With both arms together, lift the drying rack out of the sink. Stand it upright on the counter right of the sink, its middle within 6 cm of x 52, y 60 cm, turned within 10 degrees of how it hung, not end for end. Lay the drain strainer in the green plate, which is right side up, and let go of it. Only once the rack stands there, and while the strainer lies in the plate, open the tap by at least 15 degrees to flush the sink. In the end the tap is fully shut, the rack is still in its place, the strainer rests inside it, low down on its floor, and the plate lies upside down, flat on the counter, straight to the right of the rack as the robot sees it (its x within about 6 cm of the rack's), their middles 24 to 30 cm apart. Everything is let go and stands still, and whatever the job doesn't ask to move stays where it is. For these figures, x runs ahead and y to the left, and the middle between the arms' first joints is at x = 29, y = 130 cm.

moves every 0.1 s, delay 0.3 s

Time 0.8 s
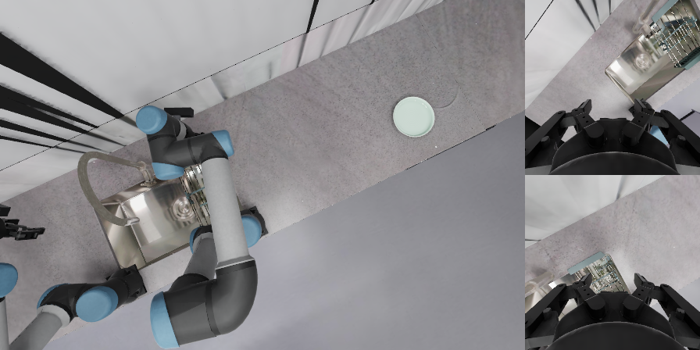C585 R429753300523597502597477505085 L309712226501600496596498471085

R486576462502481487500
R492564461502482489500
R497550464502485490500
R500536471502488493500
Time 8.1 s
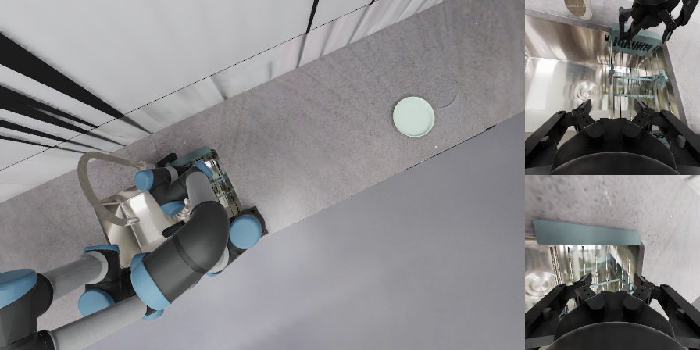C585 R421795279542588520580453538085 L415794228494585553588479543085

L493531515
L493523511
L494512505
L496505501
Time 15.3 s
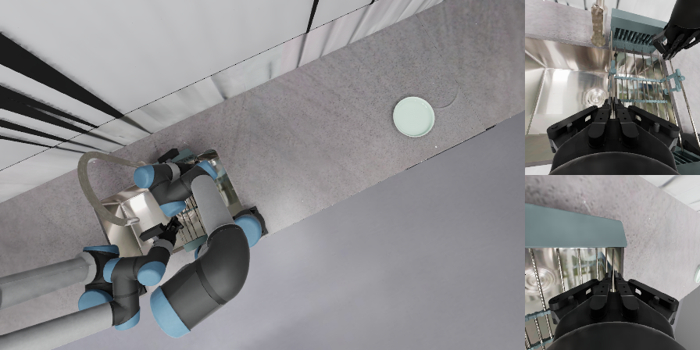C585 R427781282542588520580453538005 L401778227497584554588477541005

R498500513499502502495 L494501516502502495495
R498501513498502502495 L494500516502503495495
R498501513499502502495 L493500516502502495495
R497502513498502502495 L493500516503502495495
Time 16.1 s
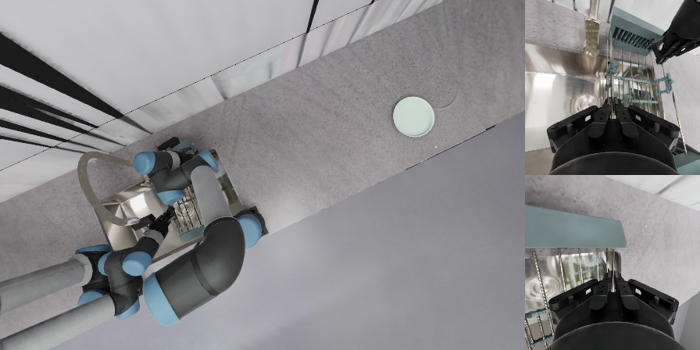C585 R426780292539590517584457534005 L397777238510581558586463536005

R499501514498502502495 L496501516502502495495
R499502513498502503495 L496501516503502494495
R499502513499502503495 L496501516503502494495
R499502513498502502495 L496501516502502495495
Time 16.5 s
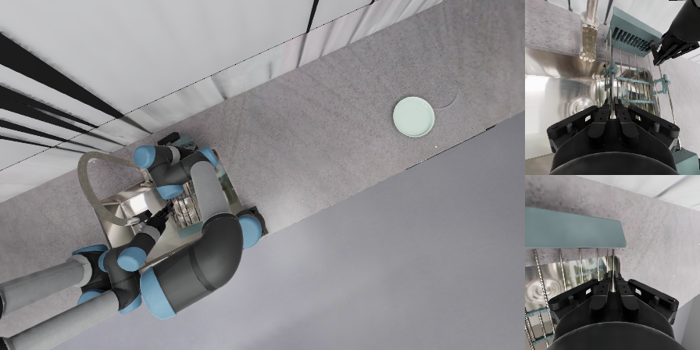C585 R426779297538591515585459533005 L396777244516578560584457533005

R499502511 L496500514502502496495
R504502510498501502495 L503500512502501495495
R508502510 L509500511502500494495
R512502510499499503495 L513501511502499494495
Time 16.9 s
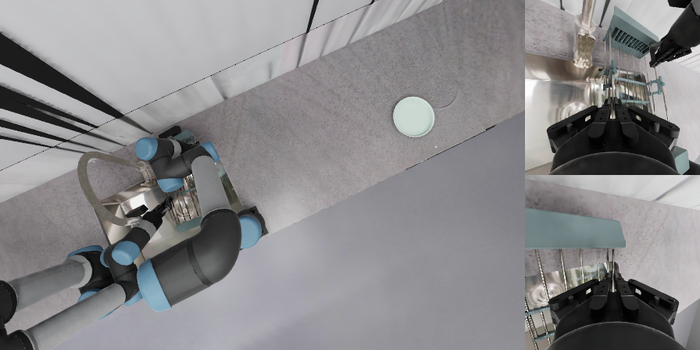C585 R426779301536592513587461531005 L395776249522576561582451530005

R511502510 L513501510502500494495
R512502509498499502495 L513501510502500494495
R511502510498500502495 L513500510502500494495
R511502509 L512500510502499495495
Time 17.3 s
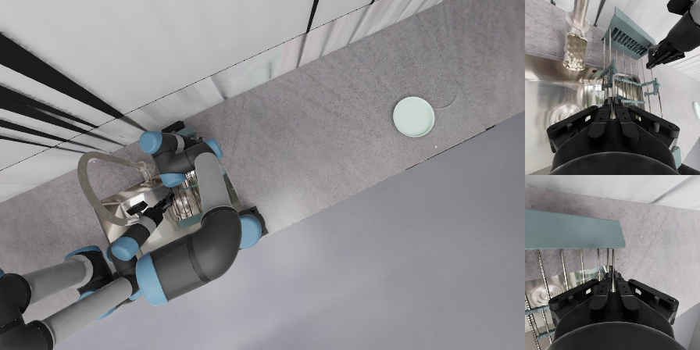C585 R430779305534593513588464532005 L400776253528572564577444529005

R511502509499499502495 L513500509502499495495
R512502508 L514501509502499495495
R513502508499499502495 L515501509502499494495
R512501508499499502495 L514501508502499495495
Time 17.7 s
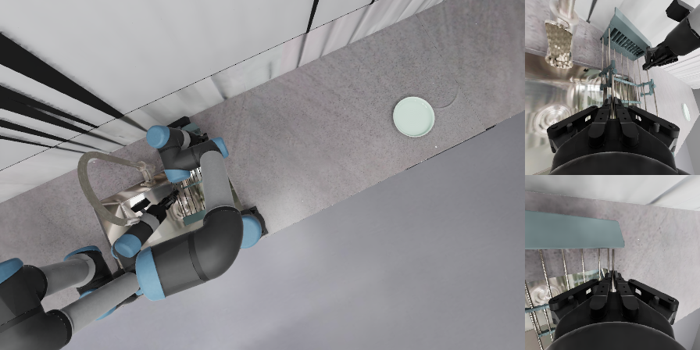C585 R433779309532594512588466533005 L404776256532568565574438528005

R512502507499499503495 L515500508502499495495
R512502507 L515500508503499495495
R513502508499499502495 L515501508503499494495
R512501507 L514501508502499495495
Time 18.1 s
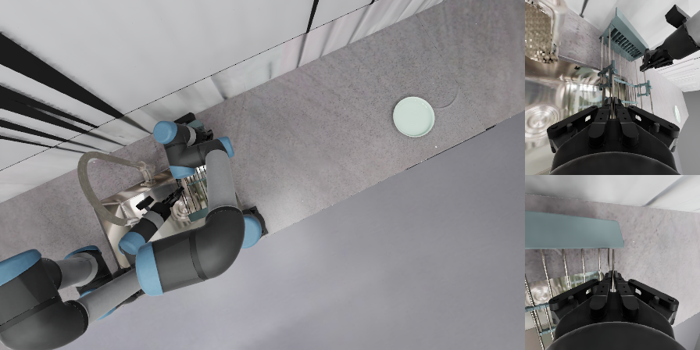C585 R438779312530595511588468535005 L409776259536564568569433527005

R512502507498499502495 L514500508502500495495
R512502507499500503495 L514500508502500496495
R512502507499499503495 L514501508502500495495
R512501507499499503495 L515501508502499496495
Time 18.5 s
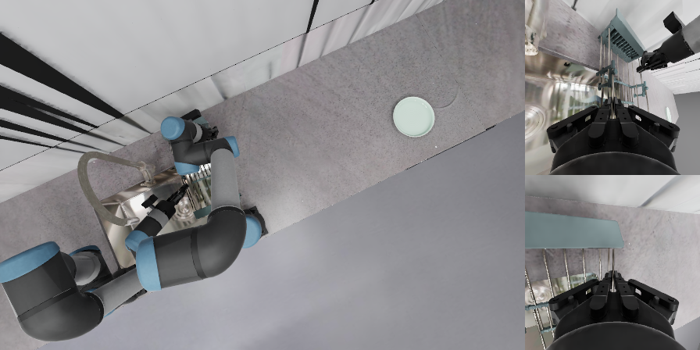C585 R442779315528595511588470536005 L414776262539560570564428526005

R512501508 L515501508502499495495
R513502508498500503495 L515500509502499495495
R512502508 L515500509502500495495
R510502506 L512500507502500497495
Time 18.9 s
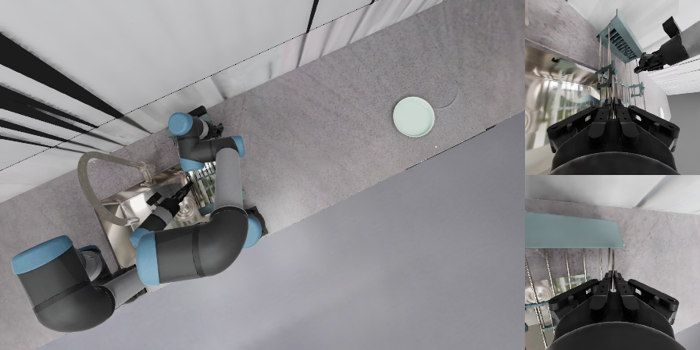C585 R447779318525596510589473537005 L420776265542556572560424525005

R510502505499500503495 L510501507501501499495
R511503504498501505495 L509501507500502500495
R514503505497503506495 L511502509499503501495
R514503504497503506495 L511502509499503501495
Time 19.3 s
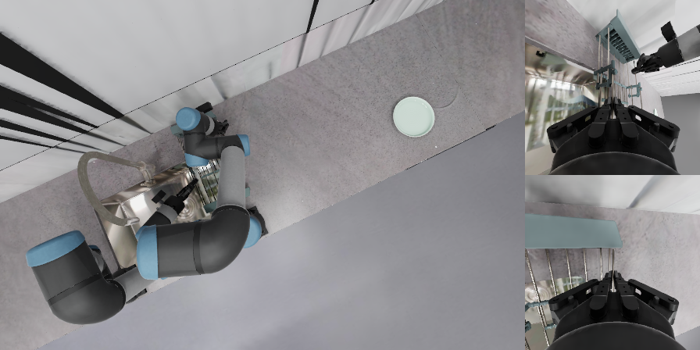C585 R451779321523597509590475537005 L424776267544552573556420523005

R514502505497503505495 L511502509499503502495
R514502504498503506495 L510502509500503502495
R508502503498502504495 L507502506
R509503502498502505495 L507501506500503502495
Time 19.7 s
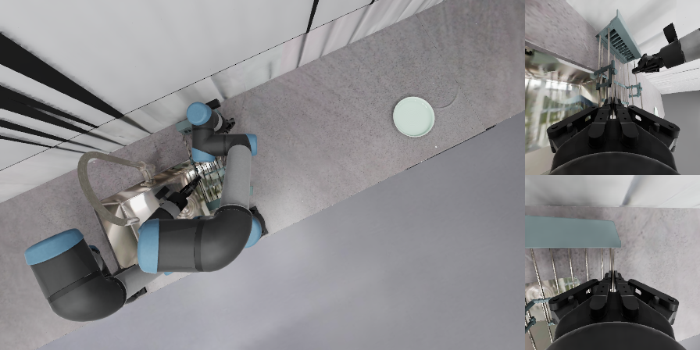C585 R458779323516599506593483534005 L428776271546554570558422522005

R510503502498503505495 L507501507499503502495
R514503503498504507495 L509501509499505503495
R514502503497504507495 L509501510499504503495
R513502503497504507495 L509501510499505504495
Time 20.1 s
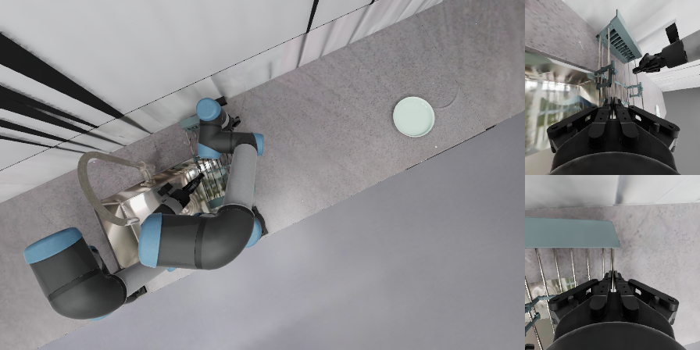C585 R462780324510599504595489531005 L431776273547556568561423520005

R513502503497504506495 L509500509499504503495
R512504503498503506495 L509500508499504503495
R512505503498503506495 L510501508499503502495
R513506504498503506495 L510502509499503503495
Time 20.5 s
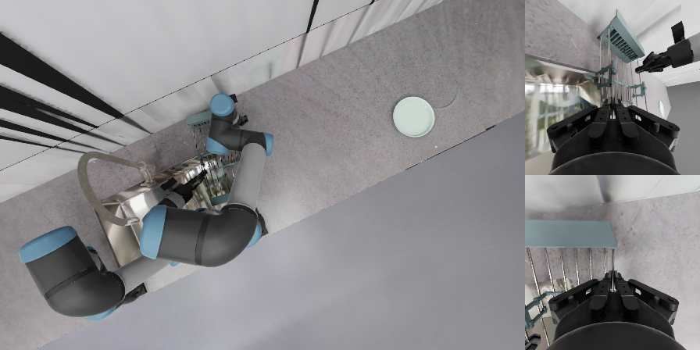C585 R467780326504600501596496526005 L433777276548559565565426518005

R513507504498503506495 L510503509500504503495
R513507504498503506495 L510504509500504503495
R511506503498503505495 L509504508500503502495
R510508503499502504495 L510507507
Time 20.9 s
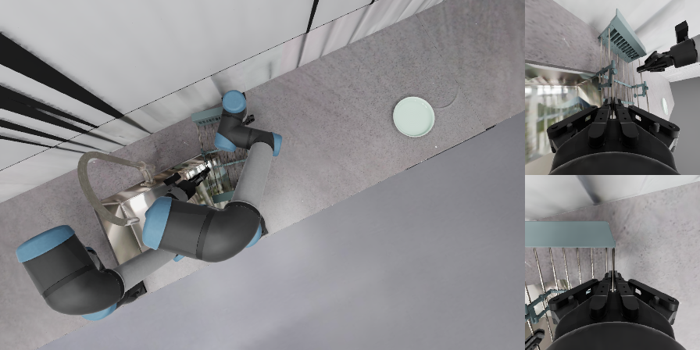C585 R472781327497600499597503523005 L436778279549561563568429516005

R509510503 L510510506499501501495
R507510503 L508509504
R502507500 L505505502500501501514
R499504499 L502502500500501501512
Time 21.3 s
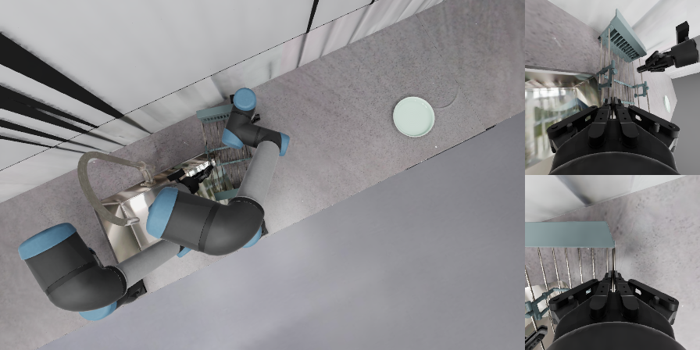C585 R477783329492600499598508520005 L440780282549562561570430515005

R499502499 L501502500500501501512
R499502499 L501502500
R499502499
R499502499
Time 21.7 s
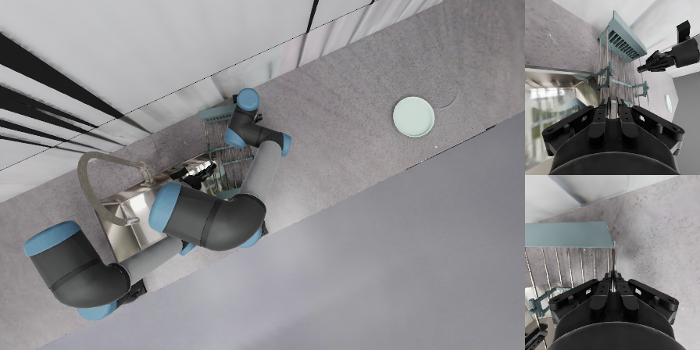C585 R477784329492600499598508520005 L441781283549563561571431515017

R499502499
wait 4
R501500500 L496496500
R502500501 L491492501
R503500501 L488488502
R503500502 L489489502
R508499504 L489492503499498498500
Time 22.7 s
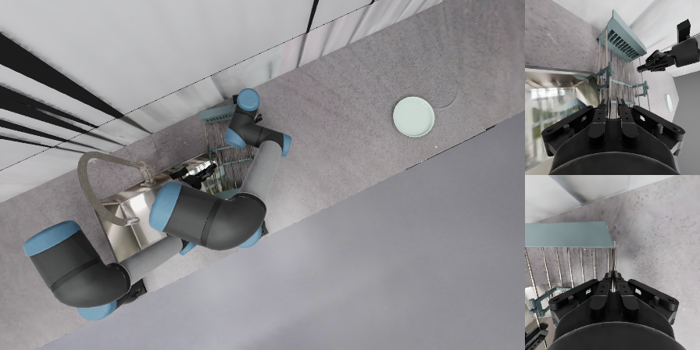C585 R477785329492600498598509520005 L440780283549563560571431514017

R513499506500499500495 L487496505497497497500
R517498508500498499495 L486497507495496496500
R517498508 L486496507495496497500
R517498508500498499495 L487495507495496497500
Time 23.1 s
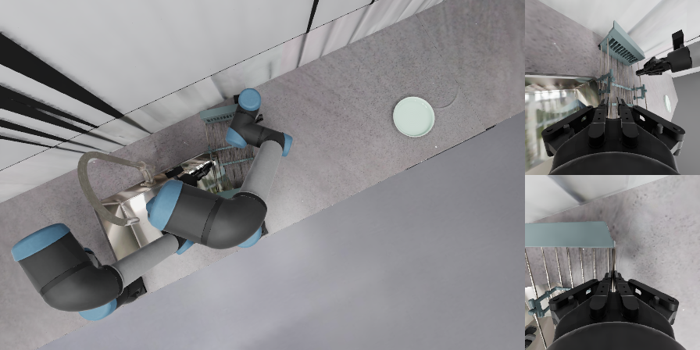C585 R479785330491600498598509520005 L436777284549563560569430516017

R517498507500498500495 L487495507496496497500
R513498506 L490496505497497497500
R514498506501498499495 L491496504497497497500
R515498506 L491495503497497497500
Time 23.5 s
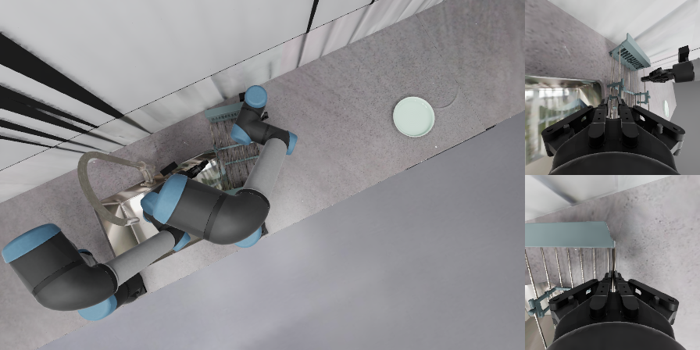C585 R485785332492600497597509523005 L432777287549565558566429524017

R518498507501498499495 L488495503496496496500
R518497507 L488495503496496496500
R518498508500498499495 L488496502495496497500
R518498507 L488496502496496497500
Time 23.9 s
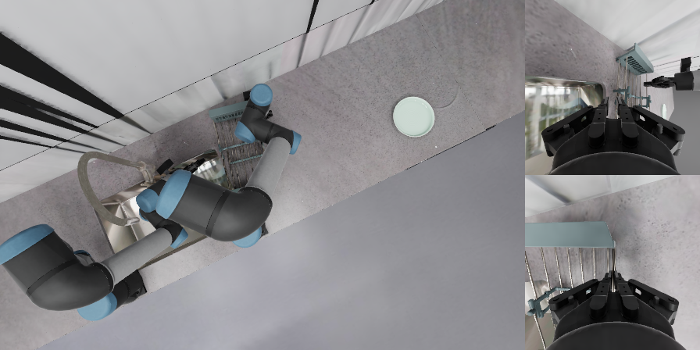C585 R490785333492600498597508525005 L429776288549565558562427529017

R517498507500498499495 L489495502496496497500
R517498506501498499495 L488495500496496497500
R517498507 L488495498496496497500
R518498506501498499495 L488495497496496497500
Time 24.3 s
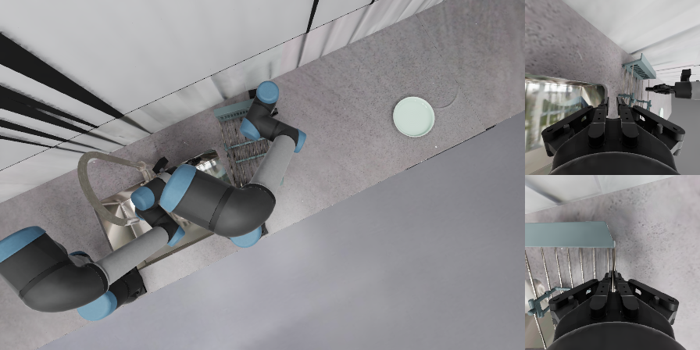C585 R495785335492600497596508526005 L425775289549566556558427536017

R519497507 L488496496496496496500
R519498506500498498495 L488496496495496497500
R519498506 L487496495495496497500
R516498505500498499495 L489496496496497497500
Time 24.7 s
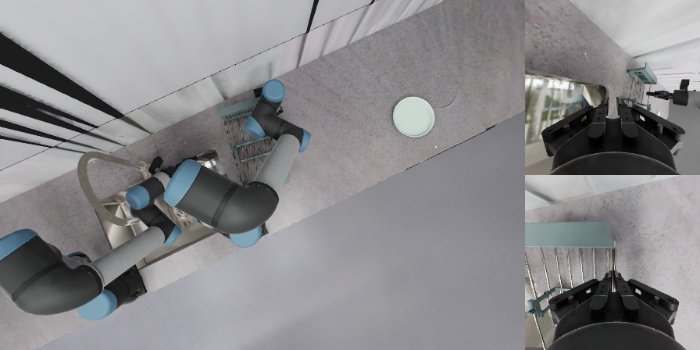C585 R501785337493600498595507529005 L422774289549568555553427542017

R516498505 L488496494496497497500
R516498505501498499495 L488496492496496497500
R518498506 L487495490496496497500
R519498506501498498495 L487496490496496497500
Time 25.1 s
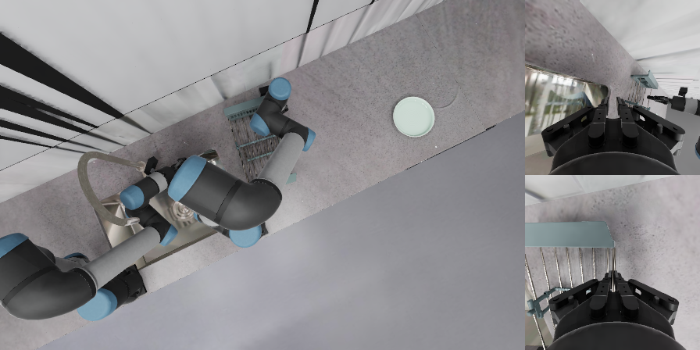C585 R506784338494600498595507531005 L418773287549569553549427548017

R519498506 L487496491495496497500
R519498505500498499495 L487495490495495497500
R515498505 L489496492496496497500
R516498505500498499495 L489495490497497497500
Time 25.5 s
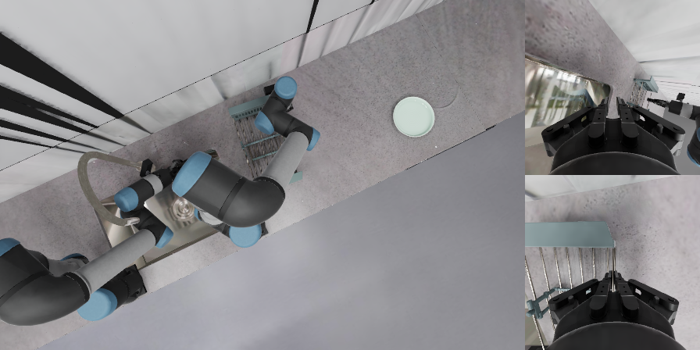C585 R512785339495600498594506533005 L414772284549570552544429555017

R516499504 L488495490496497497500
R519498504501498498495 L486494487495496497500
R518498504 L486495488495496497500
R518498505501498499495 L486495487496496497500
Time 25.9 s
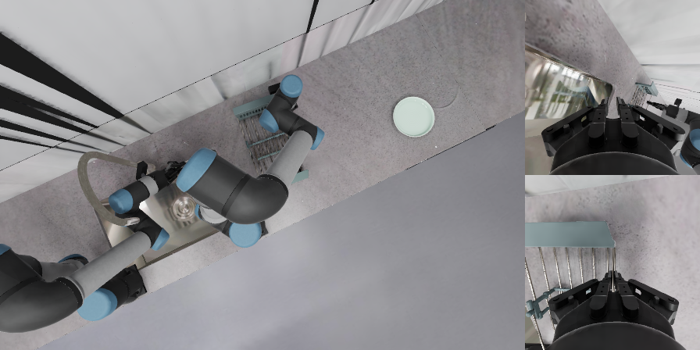C585 R517784341495600498594505534005 L411770281550570551539430560017

R518498505500498499495 L487494488496496497500
R516499504 L489495489496496497500
R516498503 L489495490496496497500
R516499503501499499495 L488495489496496497500
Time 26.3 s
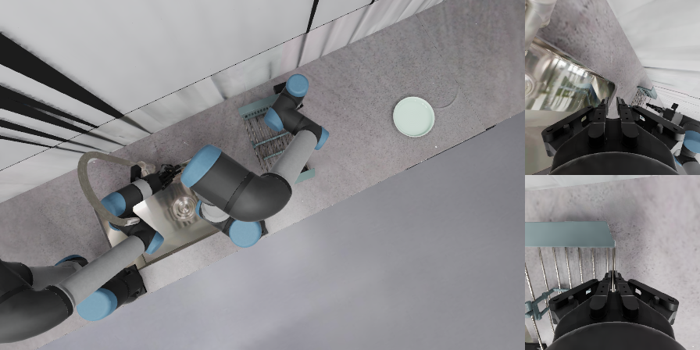C585 R523785341496600498593505536005 L406768277550571549533432565017

R518498503 L486493489496496497500
R518498503501498498495 L486493488495496497500
R518498504 L486493489495496497500
R518498504500498499495 L486494488495496497500
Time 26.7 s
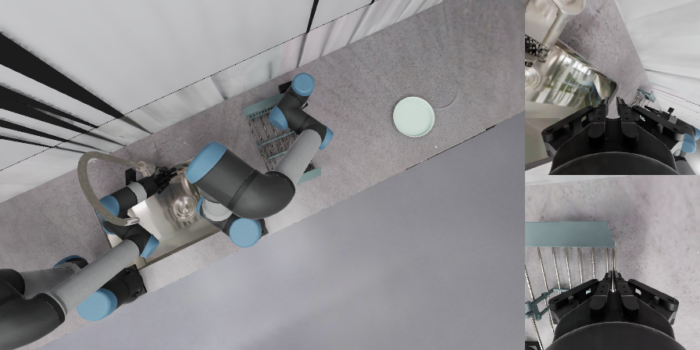C585 R528785342496600499593504538005 L403766274551572548527434570017

R516499504 L488495490496497497500
R516498503500498499495 L487495490496496497500
R516499502 L487494491496496497500
R519498502501498498495 L485494490495495497500
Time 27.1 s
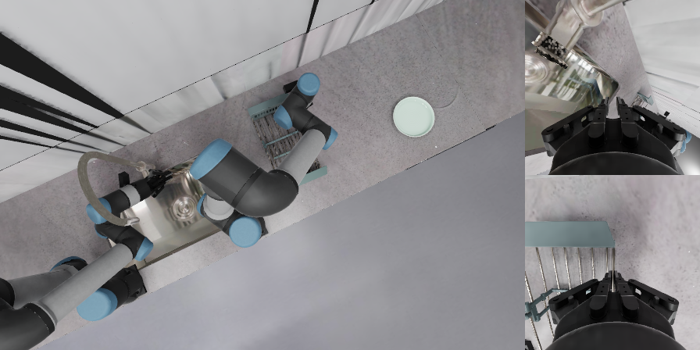C585 R533785343497600499592503539005 L399764271551572546522437575017

R519498503 L485494490495496497500
R520498503 L485494490495496497500
R519498503501499498495 L485493490495496497500
R514499502 L489496493497497498500
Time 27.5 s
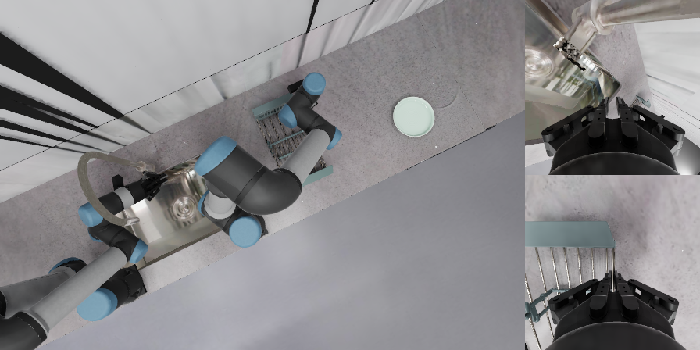C585 R539785343498600499591502541005 L394762268552573544515441580017

R511498502 L488496493496497497500
R509499501 L486497494496496497500
R510498501 L483495492494495496500
R510499501500499499495 L483496493495495497500
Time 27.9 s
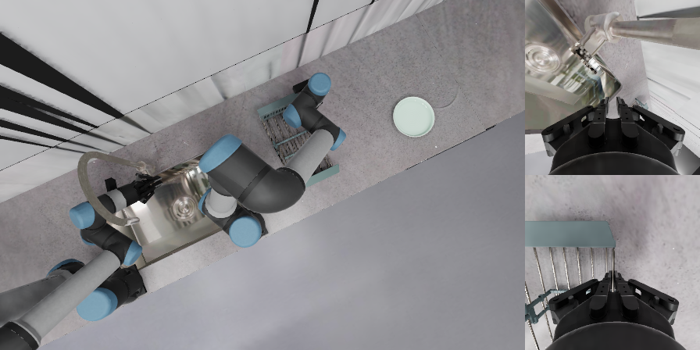C585 R543785343499600500591501542005 L391760266553573543511444582017

R510498502 L484496492494495496500
R509498502 L486497493496496497500
R506498502500499499521 L486498493495496497500
R504498501500499499521 L484499494495496497500
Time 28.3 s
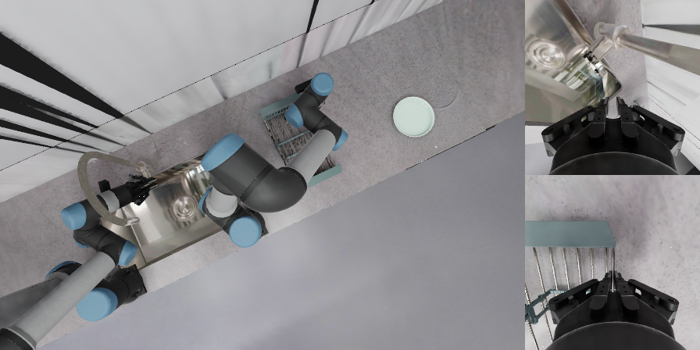C585 R545785343499600500590501543005 L385758264553574541503449586017

R503498501500500499521 L482499494494495496500
R503498501500500500508 L483499494494494495500
R502498501 L483499494494494496500
R501495501 L483501494494495496500
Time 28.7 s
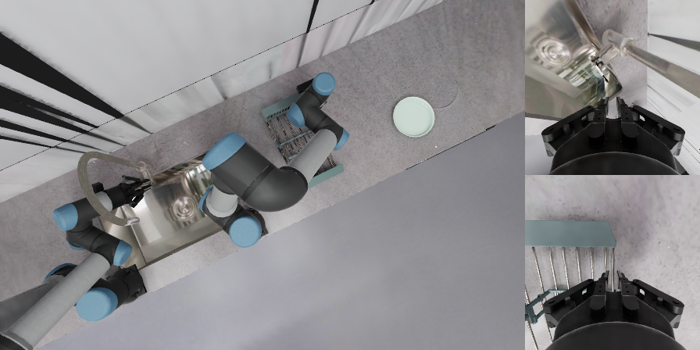C585 R546785343500600500590500543026 L380757262555574540497455589017

R500491500 L483502494494495496500
R500488500 L483503494494495495500
R500487501 L483504494493494495500
R501487501 L484504495494495496500
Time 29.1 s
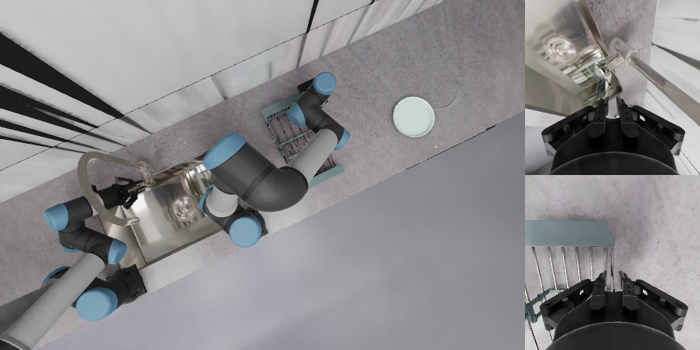C585 R547783344499600499590501543025 L374757261556574538488463592017

R501484501501500499519 L487505495495496497500
R500482501501500499519 L489504496496497498500
R500480501501500499517 L491505496496497498500
R500481501500500500505 L492504496496497498500
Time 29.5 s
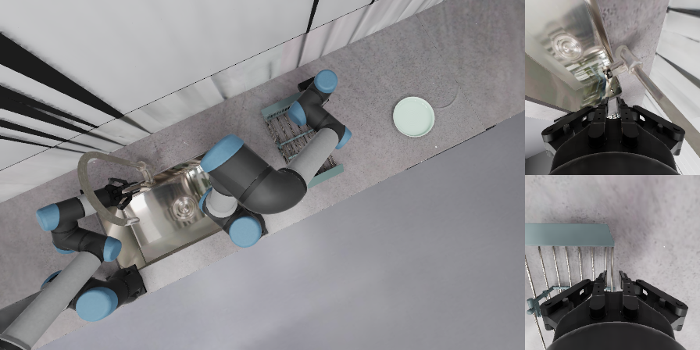C585 R547780344499600499590501543027 L369758260558573536481469593017

R500483501 L493504497497498498500
R500485501 L493503497497498499500
R500486501 L494504497498498499500
R500486500 L495503497498498499500
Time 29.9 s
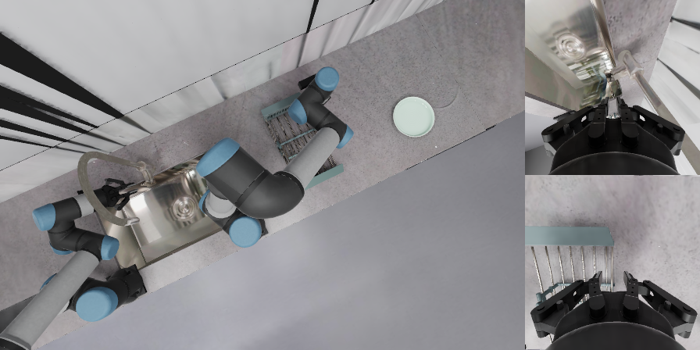C585 R547775344500600499590501543044 L366759259559573535478473594017

R500487501 L495502498
R500491500 L496502498
R500482501 L493491499
R500471500 L490481499
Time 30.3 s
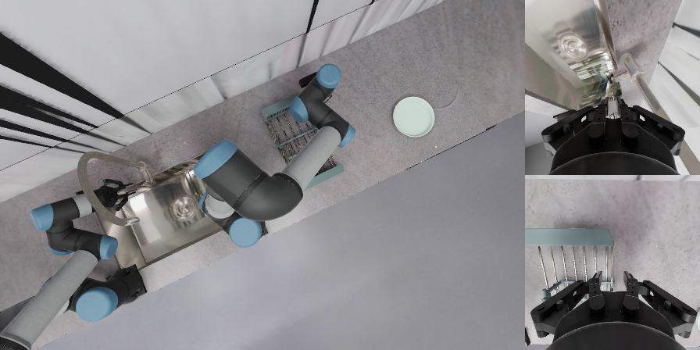C585 R547771344500600499590501543044 L365760258559573535476475594017

R500474501 L491482499
R500487501 L496492499
R499497501
R499497500
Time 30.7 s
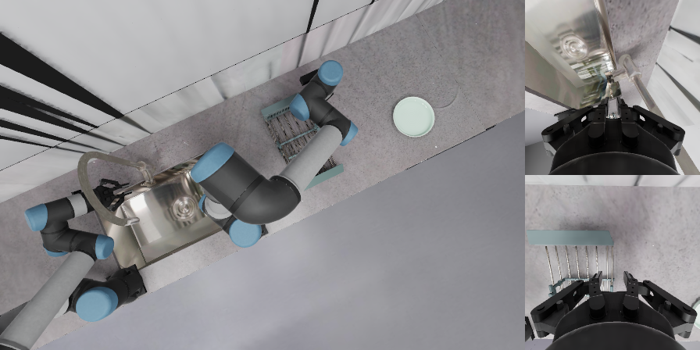C585 R547764344500600499590501543044 L362755258559573534476476594017

R499497500
R500498500
hold
hold
R493500502500498500500
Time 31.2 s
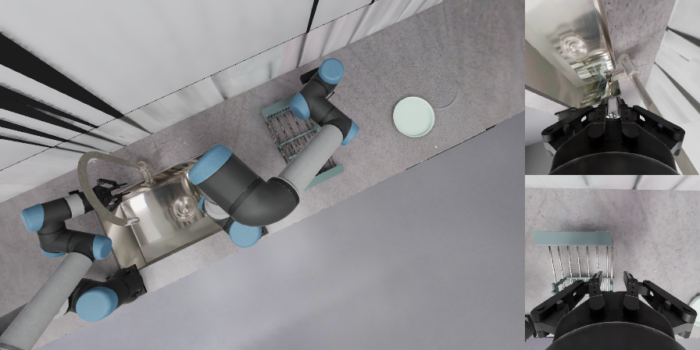C585 R547764344500600500590500543044 L362755258559573534476475594017

R473501506501494500500
R443503510503486501500
R411506511504479502500
R385508507505472503500
R365510497506467503500
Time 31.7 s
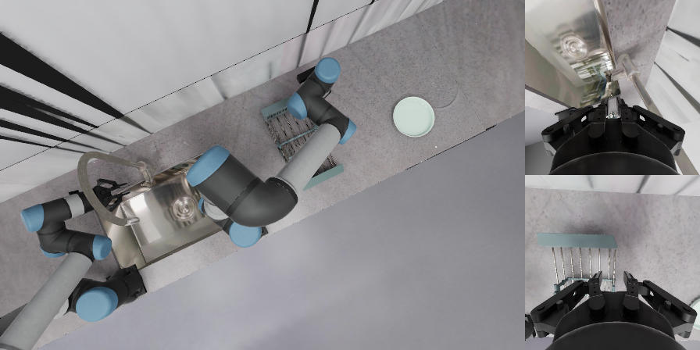C585 R535764346499600502585500553044 L362755258559573535475475594017

R352512482507463504500
R401509483504475503500
R399510470504474504500
R388512454505469504500
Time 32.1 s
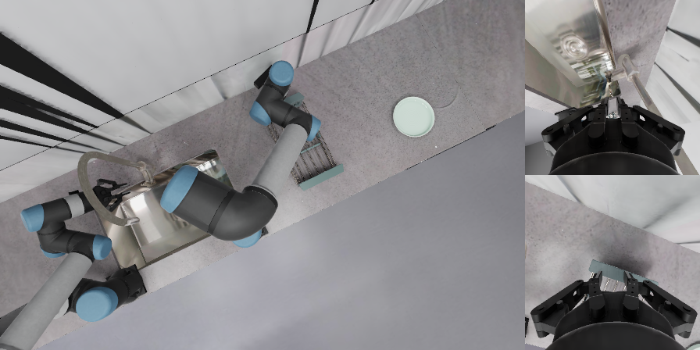C585 R488767345494599508558497582044 L362755258559573535475476594017

R401511457505472504500
R409511447505472504500
R405514430505469505500
R417513436504472504500
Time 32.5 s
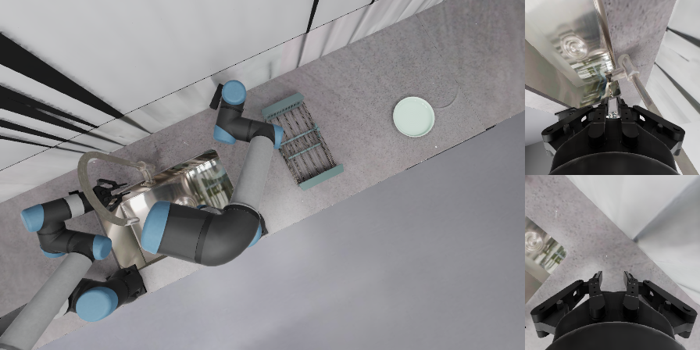C585 R453771332486599510528494596044 L362755258559573534475476594017

R429512432504473504500
R435513422504472505500
R421517393505463506500
R442515401504468506500
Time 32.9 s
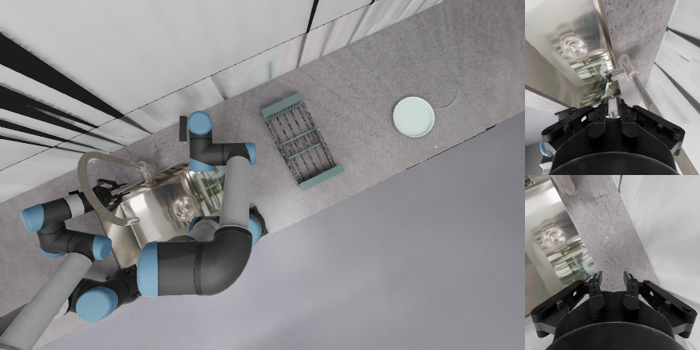C585 R428774313479597510500490600044 L362755258559573534475476594017

R459514415503473505500
R474511434502480504500
R485507459501487502500
R494503481500495501500
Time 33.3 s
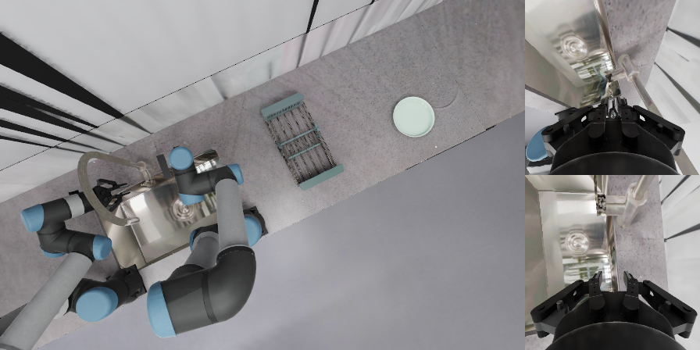C585 R403780275469595504458483589044 L362755258559573534475476594017

R498502494
R500501498
R500501498
R500501498
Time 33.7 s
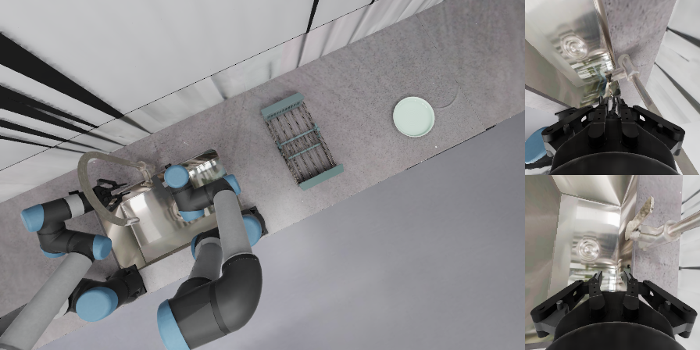C585 R400781268467594502451481585044 L362755258559573534475476594017

R500502499
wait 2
R500503499500499500500
R498510499499497499500
R495520498498494499500
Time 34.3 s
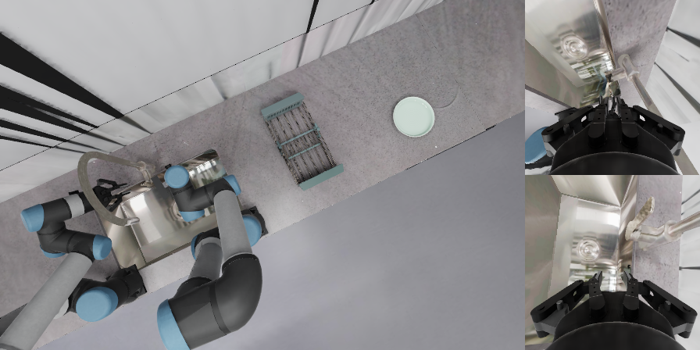C585 R400782267467594502451482585044 L362755258559573534475476594017

R492532496497491498500
R490541494496488498500
R489551489495486498500
R490557484494485498500
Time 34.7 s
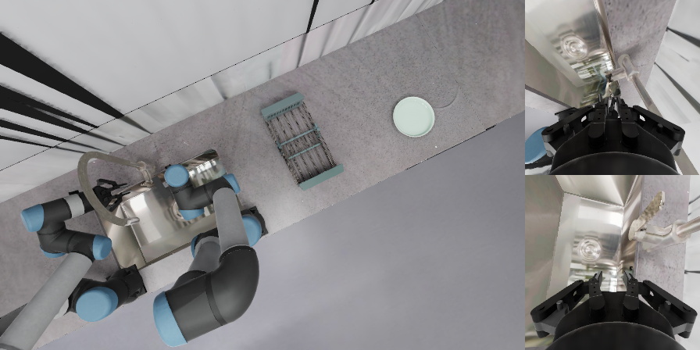C585 R399787267468595498446484583044 L362755258559573534475476594017

R492562479494484498500
R496563473494484498500
R499563469493483499500
R502560465493484499500
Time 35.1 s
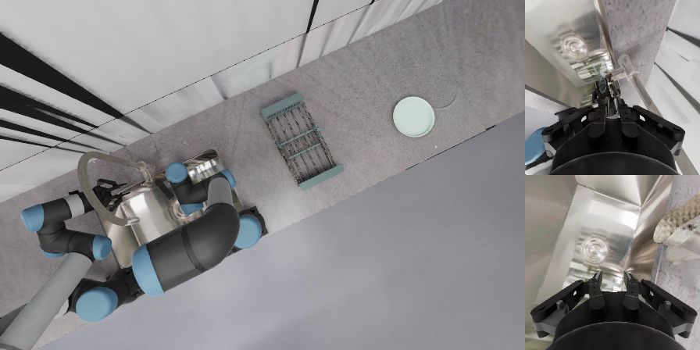C585 R395807261472595486432491572044 L362755258559573534475476594017

R504557464494485499500
R506550465495487500500
R507541469496489500500
R507530475496492500500
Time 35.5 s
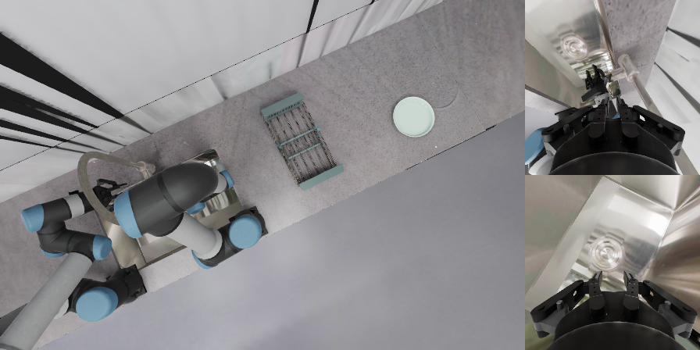C585 R396829249478594473418497558044 L362755258559573534475476594017

R505518484498495500500
R502508493
R500503498
hold
